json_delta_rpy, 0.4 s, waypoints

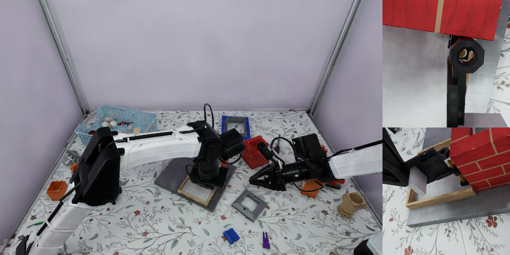R 261 -175 88, 11 88 -45, 80 -35 -48, 18. L 247 -32 74, 16 -8 -98, -36 -93 1, 4. Camera -184 17 678, 77 1 -64, 1 -100 -1

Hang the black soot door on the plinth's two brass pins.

{"right": {"position": {"x": -0.1, "y": 0.1, "z": 0.2}}, "left": {"position": {"x": -0.8, "y": 1.0, "z": -12.1}, "rotation": {"roll": 0.4, "pitch": 0.1, "yaw": 0.0}, "grip": 0.00}}
